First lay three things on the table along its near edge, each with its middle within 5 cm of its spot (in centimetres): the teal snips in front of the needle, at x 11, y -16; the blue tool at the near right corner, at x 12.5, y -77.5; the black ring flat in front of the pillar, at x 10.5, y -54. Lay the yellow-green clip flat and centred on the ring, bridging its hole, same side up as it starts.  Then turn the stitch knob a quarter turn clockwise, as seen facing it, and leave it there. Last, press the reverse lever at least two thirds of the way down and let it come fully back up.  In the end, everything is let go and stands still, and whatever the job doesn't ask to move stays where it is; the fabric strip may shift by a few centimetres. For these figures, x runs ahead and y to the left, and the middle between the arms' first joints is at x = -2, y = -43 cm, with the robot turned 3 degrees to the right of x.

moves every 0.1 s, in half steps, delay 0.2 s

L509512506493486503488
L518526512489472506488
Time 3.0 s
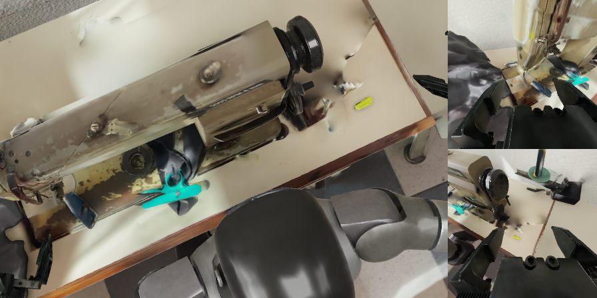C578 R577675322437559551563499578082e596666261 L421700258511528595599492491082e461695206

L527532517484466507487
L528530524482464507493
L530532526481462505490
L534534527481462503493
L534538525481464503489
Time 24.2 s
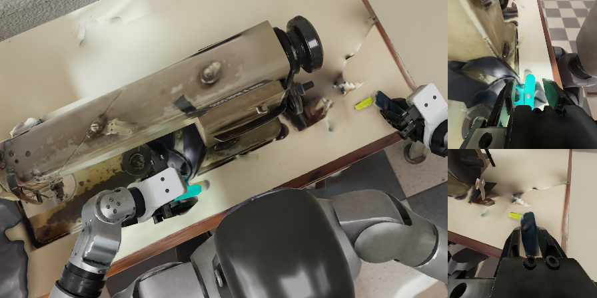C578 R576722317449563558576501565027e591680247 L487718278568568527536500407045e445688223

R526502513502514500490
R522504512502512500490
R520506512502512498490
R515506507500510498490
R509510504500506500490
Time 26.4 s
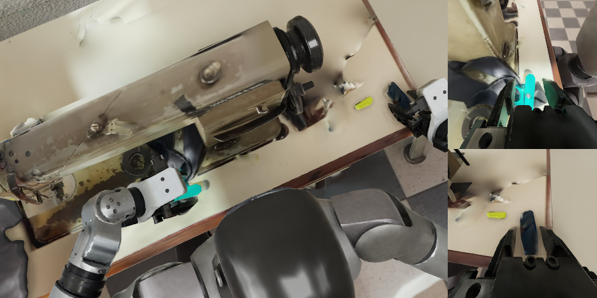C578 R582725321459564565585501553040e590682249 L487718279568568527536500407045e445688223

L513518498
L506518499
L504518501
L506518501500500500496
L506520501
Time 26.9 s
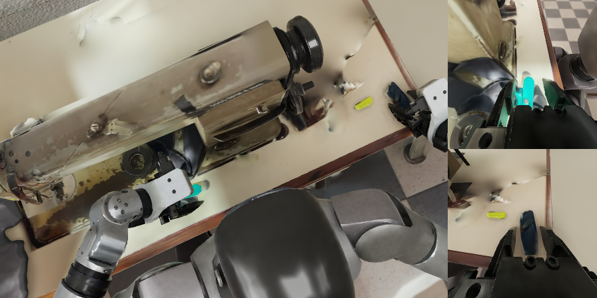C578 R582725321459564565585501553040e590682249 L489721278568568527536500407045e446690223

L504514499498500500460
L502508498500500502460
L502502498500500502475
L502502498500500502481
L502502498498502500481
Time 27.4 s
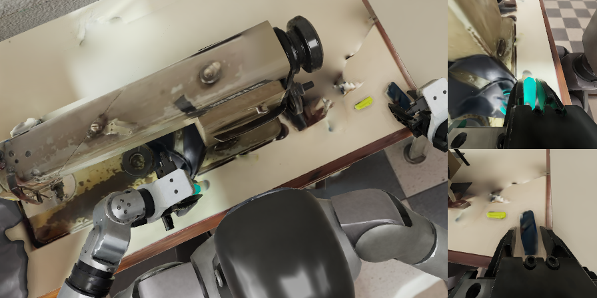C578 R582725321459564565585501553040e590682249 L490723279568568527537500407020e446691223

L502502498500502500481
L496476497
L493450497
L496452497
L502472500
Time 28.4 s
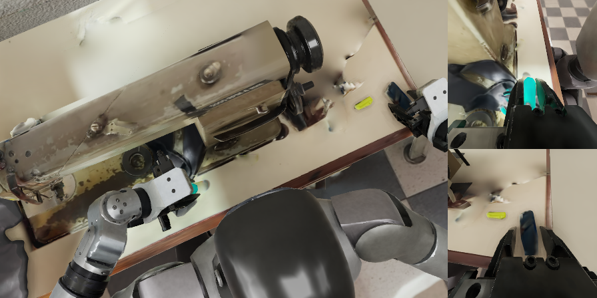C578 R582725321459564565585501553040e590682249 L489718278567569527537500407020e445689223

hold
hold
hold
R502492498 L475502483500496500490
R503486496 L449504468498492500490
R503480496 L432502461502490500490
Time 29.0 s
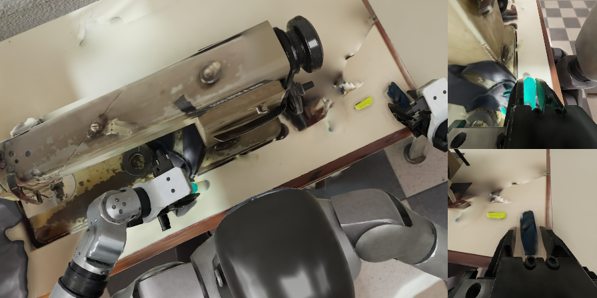C578 R582725321459564565585501553040e590682249 L488718278567569527537500407020e445688222

R500486498 L452494485508494501490
R499484496502498502500 L450494485507494503490
R499484492502496502500 L441500477506494503490
R500480490 L427504464502490502490
R499484496 L447502480503494505490
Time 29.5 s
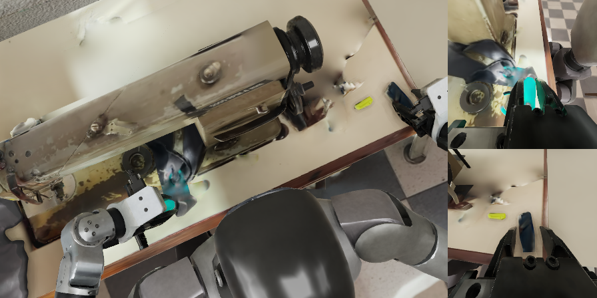C578 R583722320460564566585499553040e591681248 L479718271567568530541499409020e448683212

R493484495504490499500 L447502478503494505490
R487484492509482498500 L440506471502492502490
R488482490509480498500 L434508463500490502490
R482482488513472494500 L431508465502490502490e500478490
R478486486513468494500 L437508466502492500490e493474495
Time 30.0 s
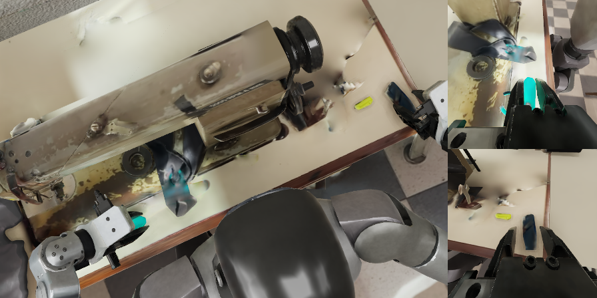C578 R582719319456562565582498557040e591679246 L467719264565568534547499411020e452682206

R482490488513474494500 L455504477502494498490
R480490486513474496500 L470506488502494498490
R472488485515466497500 L478512488
R470486484517464497500 L488518490e491486506
R474488487515466497500 L495520493e489482506
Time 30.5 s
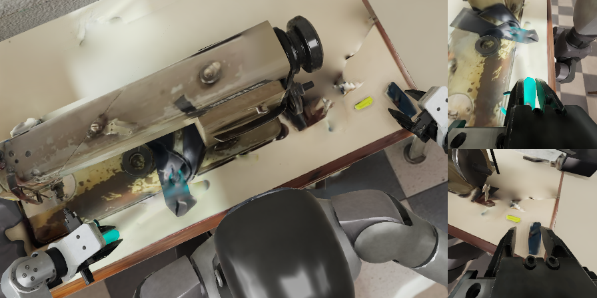C578 R578715317444556561567488573040e591680246 L454721259562569538551501414020e451679205

R478492488513472498500 L503516496
R485496491507482497500 L502510498
R489496492506486499500 L500506498498496498515
R489498492506488499500 L499504496498496500515
R487496492506486499500 L501504496498496500512e493482503
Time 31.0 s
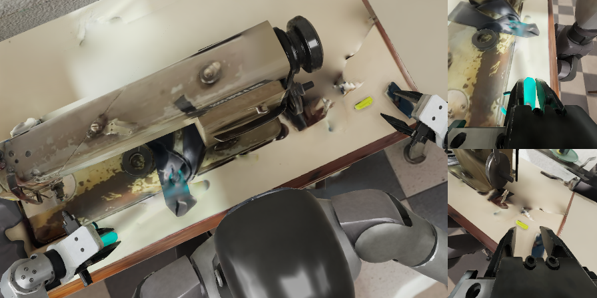C578 R573712314433552553550479584040e590681247 L453724258562569537551501414021e450677206

R487496492506486501500 Le491480504
R487496492506484501500
R489496494506486501500
R493500495502492500500
R495502495
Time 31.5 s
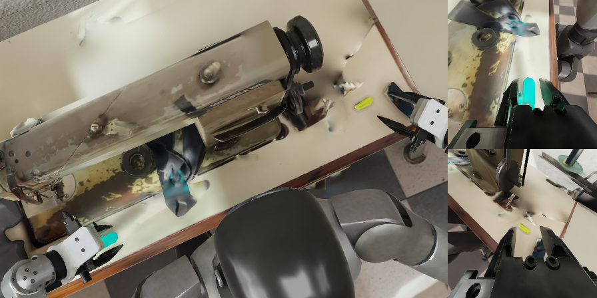C578 R571711313428549549542474587040e590682248 L454724258562569538552501414033e449675206

R497502495
R497502495
R499502496
R499504496
hold
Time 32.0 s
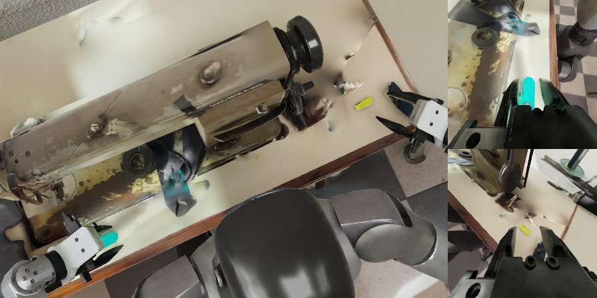C578 R570711313427549548540473588040e590682248 L453724258562569538552500415033e449675206

hold
hold
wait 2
L498488500
L496478499
L498468502502500498500
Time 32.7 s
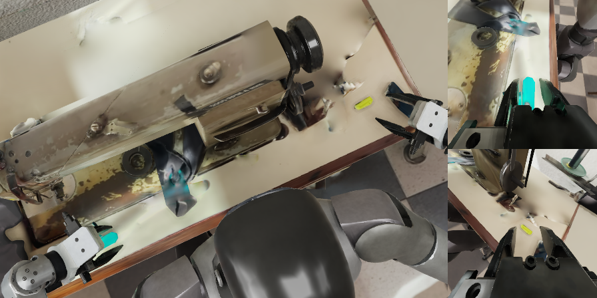C578 R570711313427549548539473588040e590682248 L453724257562569538552500415033e449675206

L501466504505498497500
L527472519510490492511
L548478535513484486512
L556490557518480481525
L553500567518478481520
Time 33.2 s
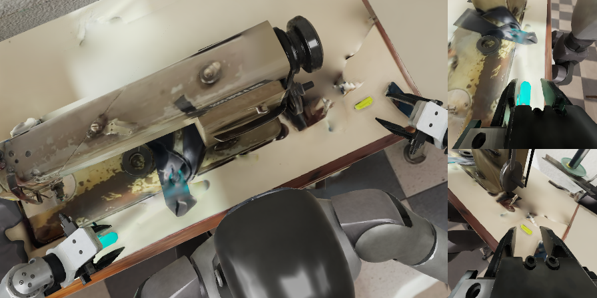C578 R570711313427549548539473588040e590682248 L456719258563566541555499417041e450672205

L548508562514480480510e496528511
L533512563510482481507
L517514570509482483506
L510514569509482483500
L507514538502488488500
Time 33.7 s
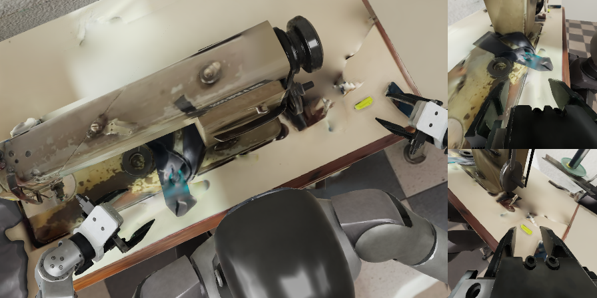C578 R570711313427549548539473588040e590682248 L465719273563551559567503426068e450677206

L499512528499490492500
L492508531501492496500
L489504537503492496500
L491506529501494496500
L494504523501494496500
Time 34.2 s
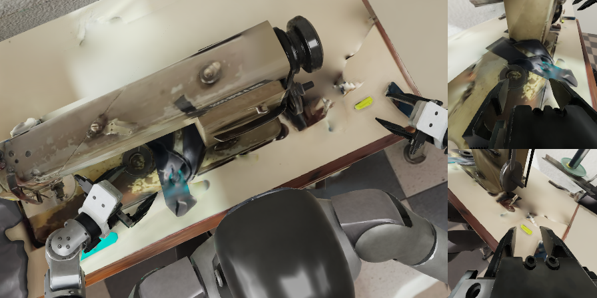C578 R570711313427549548539473588040e590682248 L464721283560544567574501433069e449685212

L494502519
L497500518502496498500
L497500518
L497500518502498498500
L497500518502498498500
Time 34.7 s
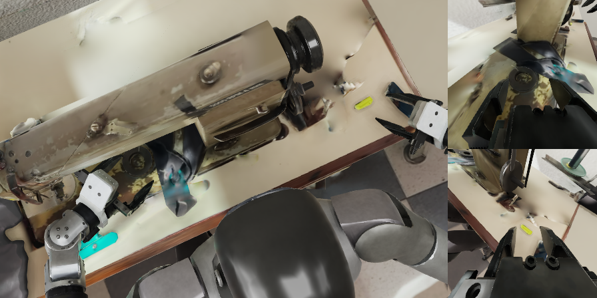C578 R570711313427549548539473588040e590682248 L462722288558543570577500436069e448687215

L500500512
L501498506
L501498504
L503496505
L503496505
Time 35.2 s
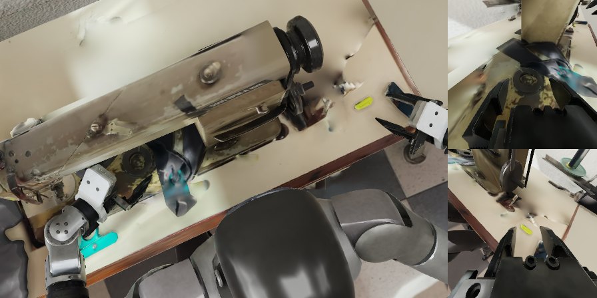C578 R570711313427549548539473588040e590682248 L461722290557542571578499438069e448689216

L503496505
L504496503
hold
hold
hold
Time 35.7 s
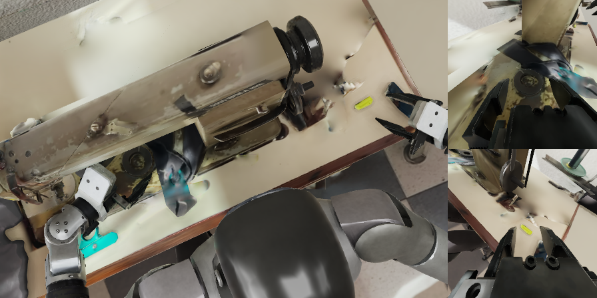C578 R570711313427549548539473588040e590682248 L461722291557541571578500438069e448689217

hold
L505504507
L509508516
L511512518
L508516514
L505518507
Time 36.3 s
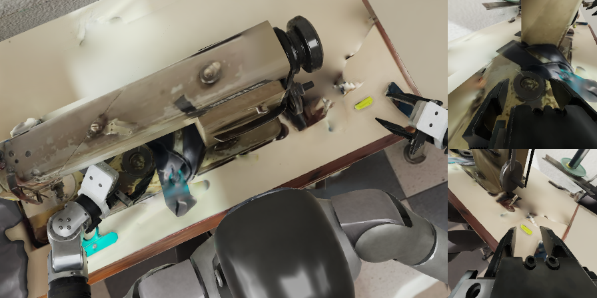C578 R570711313427549548539473588040e590682248 L462722292557541571578500437069e448690217

L503516505
L502510502500498502460
L500504502500500502460
L500504500498500500460
L500504500498500500460
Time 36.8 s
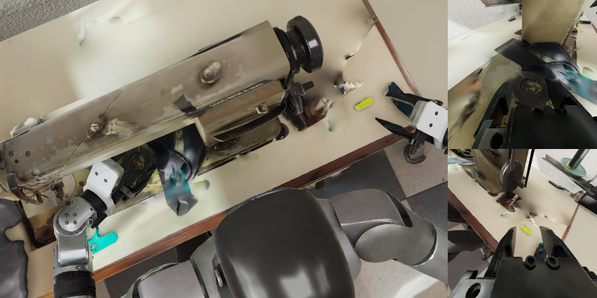C578 R570711313427549548539473588040e590682248 L464724294557540571578500438052e449692219

L498504500498500500460
L498504500498500502460
L495488495
L492474488
L494474491
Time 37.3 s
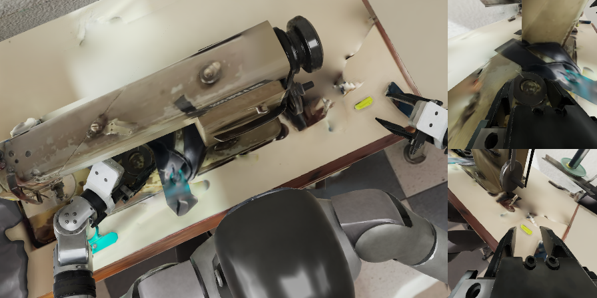C578 R570711313427549548539473588040e590682248 L464724294557541571578500437050e448692219

L498476502
L499484508507500497490
L497488506
L497490506
L497492504
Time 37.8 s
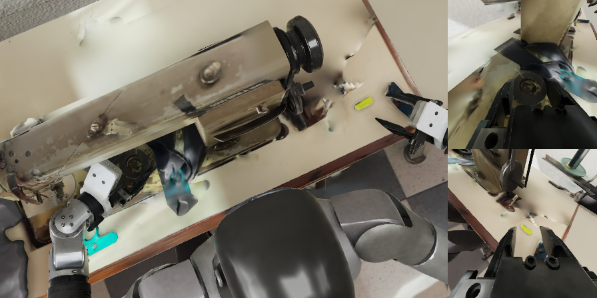C578 R570711313427549548539473588040e590682248 L463723292557543570578499437050e448690218

L500494502
hold
hold
hold
hold
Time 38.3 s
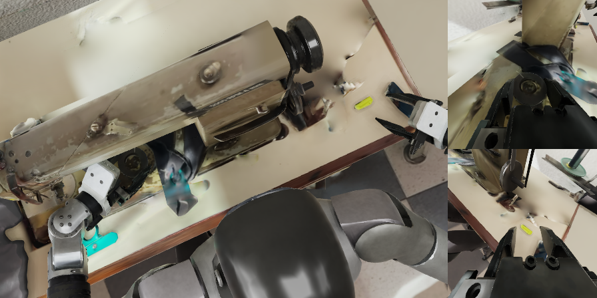C578 R570711313427549548539473588040e590682248 L463721293557542571578500437050e448690217

L522494482505500497490
L546490462509502494490
L560484452512502492490
L567480459513506494490
L572480465511508496490
L571482470509508498490
L578486486502510502490
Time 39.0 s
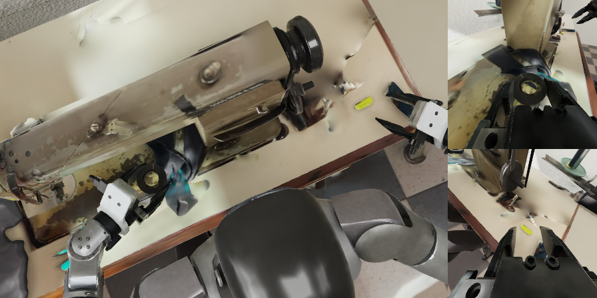C578 R570711313427549548539473588040e590682248 L473720284560535572577499436050e452688210

L585490502495512505490
L580496505491512506490
L580502505486510508490
L584504507484508509490
L586506510484508509490
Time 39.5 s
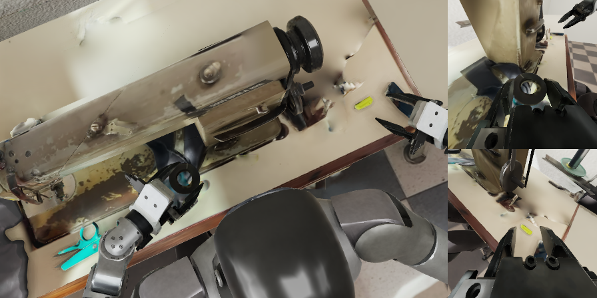C578 R570711313427549548539473588040e590682248 L488715285563535569573502432050e452689210

L587514500485510505490
L589524494487510504490
L587526490489512502490
L587528492493514503490
L583528493496516501490
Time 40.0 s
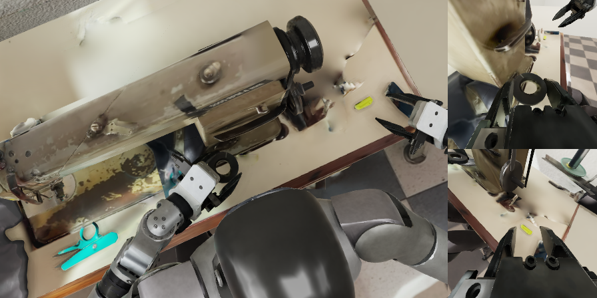C578 R570711313427549548539473588040e590682248 L505715289565542563569501428050e453699222

L572528493496516499490
L560528493496514499490
L552522493498512500490
L546518494500512500490
L534512494500510500490
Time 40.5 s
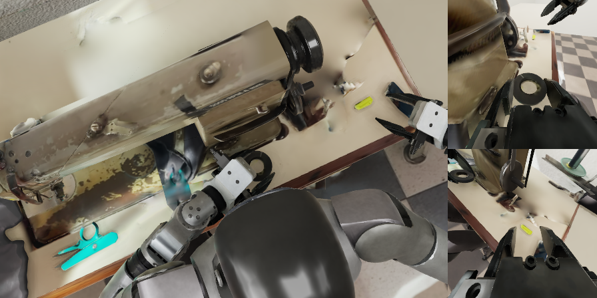C578 R570711313427549548539473588040e590682248 L520720290571543557563500422050e459706231

L530510493500508498490
L528510493502506498490
L527510495502506498490
L521506494502506498490
L520506493500506498490
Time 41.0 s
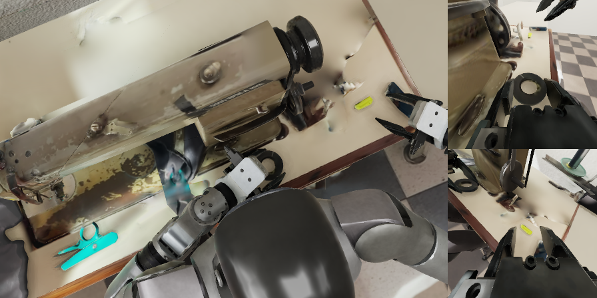C578 R570711313427549548539473588040e590682248 L524723291572543554560500420050e462708234

L518510493
L518512493
L516508493502504500518
L512508490500504502518
L510506488498504502515
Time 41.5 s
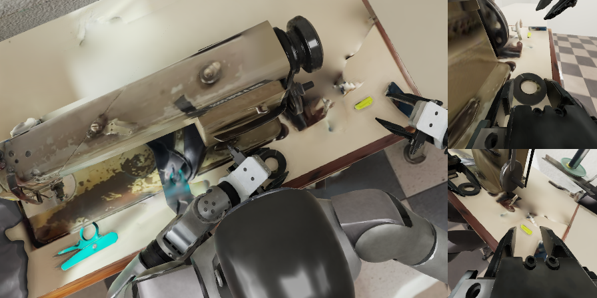C578 R570711313427549548539473588040e590682248 L526724292573541554559500420051e463709234

L510506490
L510506490
L510508490
L508506489
L506506491
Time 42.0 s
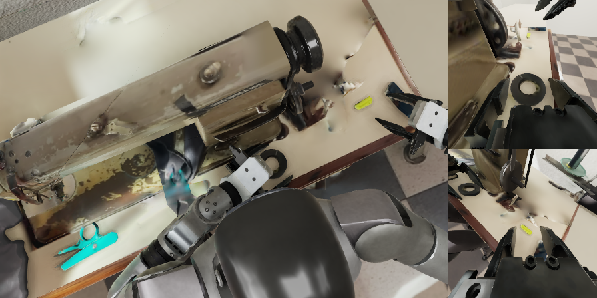C578 R570711313427549548539473588040e590682248 L527725292573541554559500419067e463709234

L503506493
L501506494
L501504496
L501504496
L501504496
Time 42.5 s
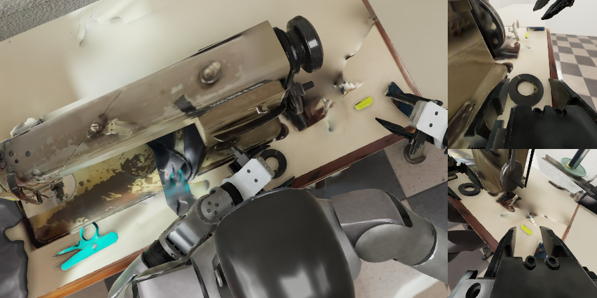C578 R570711313427549548539473588040e590682247 L527725291574541553558501419067e463709234

L500504498
hold
R497506506497514506500 L498492498
R496514509494528511500 L496484497
R492520513491538517506 L487474495
R492520513491540517506 L478468498
R490518512492540519506 L456462498507496493500
R490518512492540519500 L437456499512492488500
R492512509495526513500 L452460505514494488500
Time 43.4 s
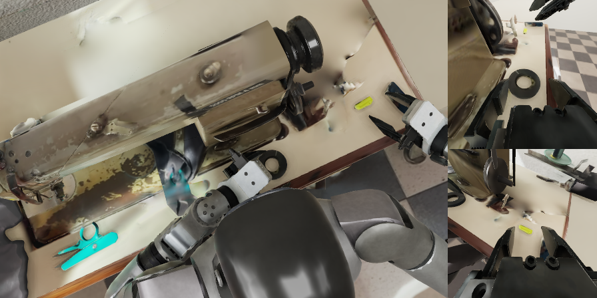C578 R569715315436545562561482577046e587684243 L524724288573546550557499418067e461708233

R493512507496522511500 L451458511517492487500
R493512507496522511500 L439462509517490487500
R491514506495524513500 L424468504516488489500
R490514508497526514500 L421464508521488488500
R490514508497526514500 L419464509521486488500
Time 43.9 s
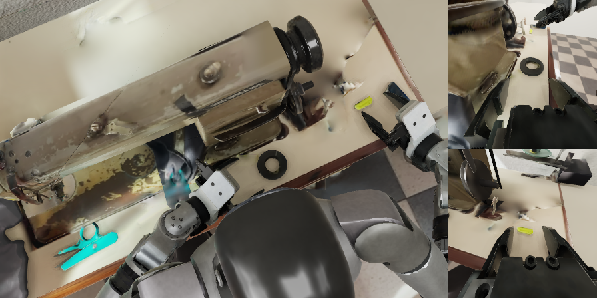C578 R568718317446541574578492562049e584687239 L511722284573542554561497421067e454700222

R490510508497524514500 L423466510521486488500
R491506506498514510500 L444468514520488491500
R491502504501506506500 L450470515518490493500
R491500502 L455474512515492495500
R492498501 L453478510513492496500
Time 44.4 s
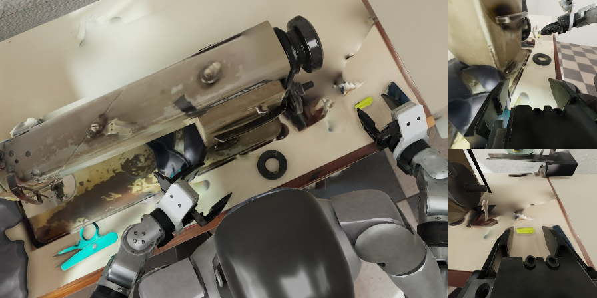C578 R568720318456539581588499548049e580690237 L498720283571534561566497425067e451691213

R494498501 L459478511513492496500
R493498503 L465478512513492498500
R496498501 L472480511513492498500
L473482511513494498500
L476482510511494498500
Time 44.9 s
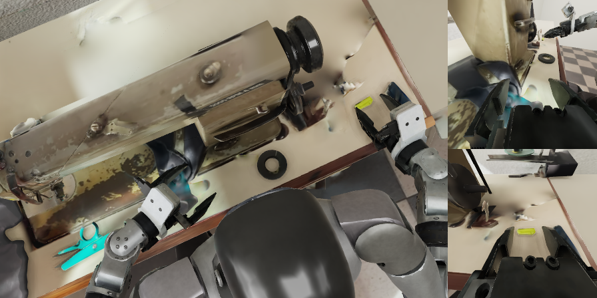C578 R567721318456538581588500547049e580690237 L491719282570530565569497427067e451688211

L478482510510494500500
L478482510510494500500
L477482512510496500500
L482482511510496500500
L486482512510496500500
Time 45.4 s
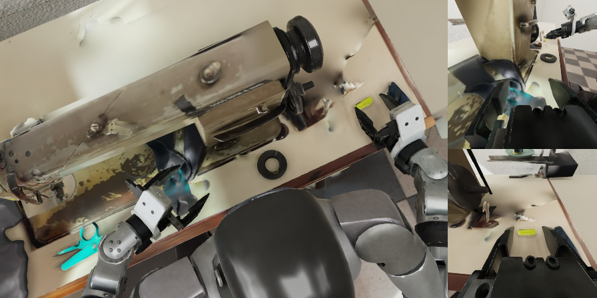C578 R567720318456538582588500547049e580690237 L488719282569528566570497428067e451688210

L488482512510496502500
L490484512508496501500
L490484510508496501500
L492484511508496499500
L494484509508498499500
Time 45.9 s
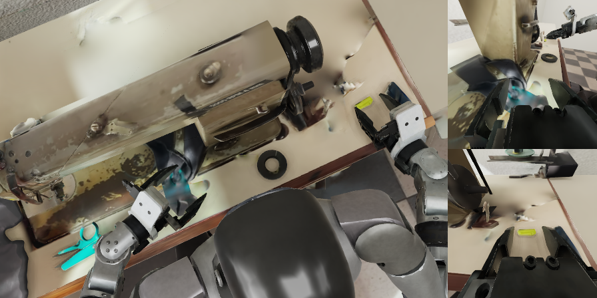C578 R567720318456538582588500547049e580690237 L487718282569528567570497429067e451688210

L497490506
L497496504
hold
hold
hold
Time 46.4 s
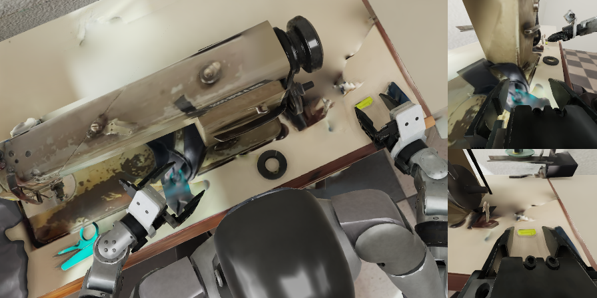C578 R567720318456538582588500547049e580690237 L486716283568525568571500429067e451687210

hold
R495510507496500497505
R490518512493500497505
R488524512493500497500
R490524508494500497500
R495522507
R499524506
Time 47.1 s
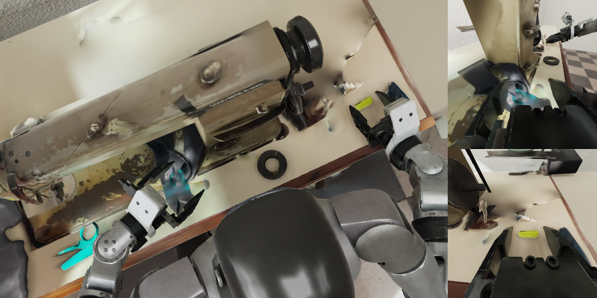C578 R565723320456540581588501547053e580692239 L486716283568525569571500429067e451688210

R499516504498500500460
R500508502500500500460
R502506500498500500462
R502506500498500500465
R502506500498500500465
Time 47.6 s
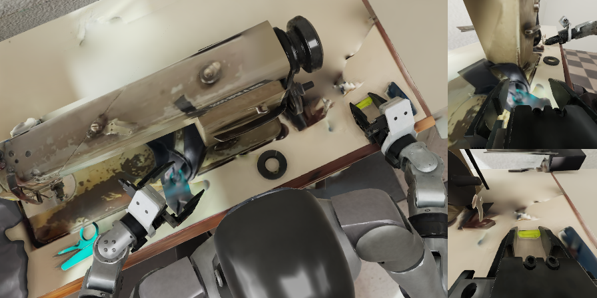C578 R564725321457540580588501547036e579693240 L486716283568525569571500429067e451688210

R502506498498500498465
R503482494
R506456491
R503458494
R497468504
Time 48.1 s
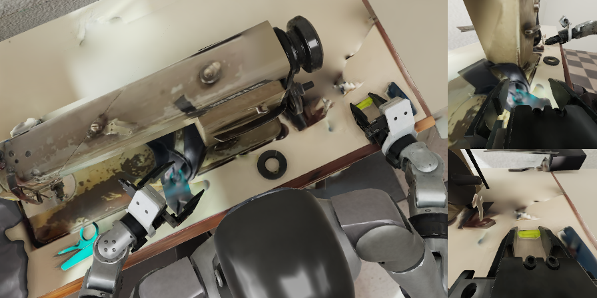C578 R565725320457542580588500547036e580693240 L486716283568525569571500429067e451688210

R499488504
R500490502
R500492502
R500492502
R500496502
